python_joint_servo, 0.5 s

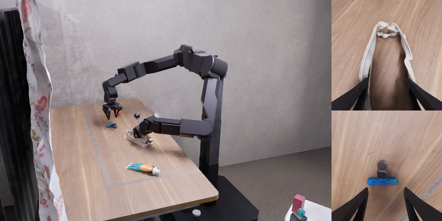R joints -72 24 81 -53 -10 79 23, 643 -201 79, 1 1 -100, 91 42 1, 57. L joints 24 -26 -36 86 41 -37 -52, 532 64 45, 22 -66 -72, -92 -39 7, 60. Torso joints 13. Base. Camera 953 1651 799, -33 -88 -34, -94 35 0
right.servo_j([-1.248, 0.419, 1.421, -0.926, -0.166, 1.384, 0.401])
right.gripper.move(0.057)
left.servo_j([0.422, -0.451, -0.629, 1.499, 0.716, -0.646, -0.905])
left.gripper.move(0.060)
torso.move(0.013)
base.move(0.000, 0.000, 0.000)

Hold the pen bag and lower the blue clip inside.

right.servo_j([-1.223, 0.409, 1.520, -0.898, -0.104, 1.287, 0.283])
right.gripper.move(0.055)
left.gripper.move(0.061)
